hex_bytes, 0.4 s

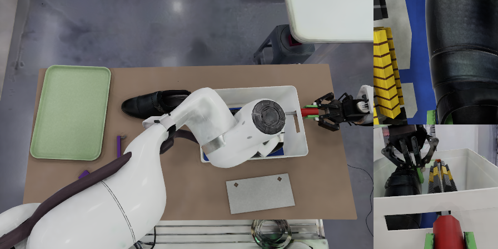R 424 745 222, -100 0 -2, -2 0 100, 29. L 157 752 152, -1 99 12, 6 12 -99, 4. Camera 847, 0 97 23, 100 0 0

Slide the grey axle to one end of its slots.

800800800800800800FF9801822881800800800FFF
